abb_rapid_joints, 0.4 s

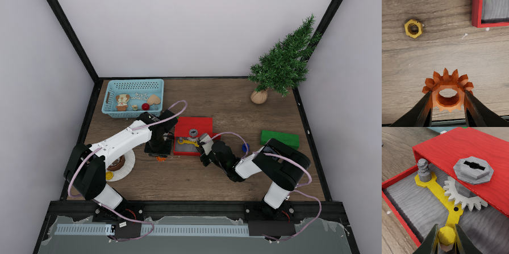R joints 47 98 23 48 3 1, 274 -26 50, 64 61 -46, 69 -73 -1, 15. L joints -38 91 68 -67 1 -32, 211 137 107, 0 0 -100, -11 -99 0, 29. Camera -168 -8 952, 52 2 -85, 0 -100 -2
T_ROB_R: MoveAbsJ [46.9,97.6,22.6,47.7,3.3,1.5], vmax, fine, tool0;
T_ROB_R: g_MoveTo 15.3;
T_ROB_L: MoveAbsJ [-38.4,90.7,68.4,-67.3,0.8,-31.5], vmax, fine, tool0;
T_ROB_L: g_MoveTo 28.5;

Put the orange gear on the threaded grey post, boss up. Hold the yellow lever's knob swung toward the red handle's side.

T_ROB_R: MoveAbsJ [39.9,97.3,21.6,46.8,-12.4,-7.1], vmax, fine, tool0;
T_ROB_R: g_MoveTo 11.2;
T_ROB_L: MoveAbsJ [-40.0,102.4,82.3,-68.9,0.5,-34.9], vmax, fine, tool0;
T_ROB_L: g_MoveTo 25.5;
